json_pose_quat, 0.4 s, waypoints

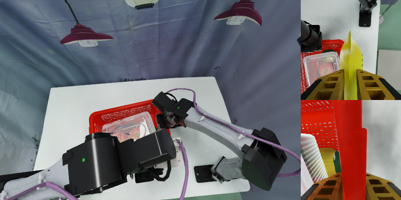R 228 -91 86, 10 18 -98, 9 -98 -17, 20. L 66 -38 321, 5 -44 -90, -100 -6 -2, 13. Camera 32 -19 803, 42 -3 -91, -9 -100 -1
{"right": {"position": [0.228, -0.091, 0.086], "rotation": [0.089, -0.994, -0.039, -0.052], "gripper": 0.020}, "left": {"position": [0.066, -0.038, 0.321], "rotation": [0.145, 0.709, -0.669, 0.171], "gripper": 0.013}}

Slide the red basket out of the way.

{"right": {"position": [0.304, -0.037, 0.085], "rotation": [0.109, -0.989, -0.016, -0.094], "gripper": 0.000}, "left": {"position": [0.064, -0.041, 0.298], "rotation": [0.146, 0.709, -0.668, 0.170], "gripper": 0.000}}
